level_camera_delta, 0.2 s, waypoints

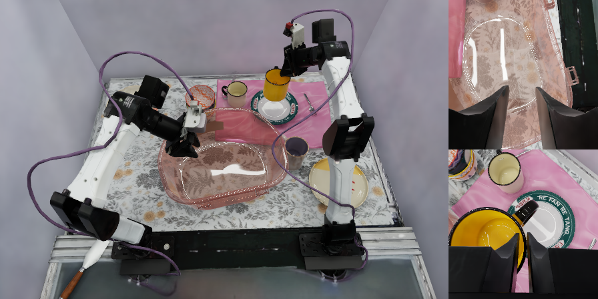R 192 735 761, -59 61 53, 73 13 67, 7. L -95 685 413, 78 62 -5, -7 0 -100, 32. Camera 982, -2 86 51, 100 2 0

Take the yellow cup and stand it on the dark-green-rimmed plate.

R513553539504504498493 L500500500500500500501
